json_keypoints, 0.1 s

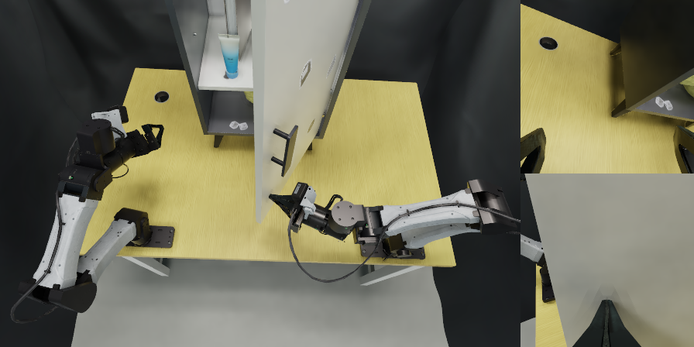R 50 -11 272, 41 91 -6, 91 -40 4, 0. L 224 349 278, 83 -23 -50, 2 -90 43, 98. Camera -232 18 997, 43 1 -90, 4 -100 1
{"right": {"points": [0.8, -119.9, 279.6, 40.5, -6.5, 271.5, 58.8, -14.6, 272.2]}, "left": {"points": [124.0, 376.4, 338.8, 225.2, 296.3, 304.0, 223.1, 402.4, 253.0]}}

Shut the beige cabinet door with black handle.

{"right": {"points": [16.1, -59.4, 287.7, 80.2, 42.5, 286.3, 96.2, 30.5, 286.5]}, "left": {"points": [124.0, 376.2, 337.5, 225.2, 296.1, 302.4, 222.7, 402.6, 251.2]}}
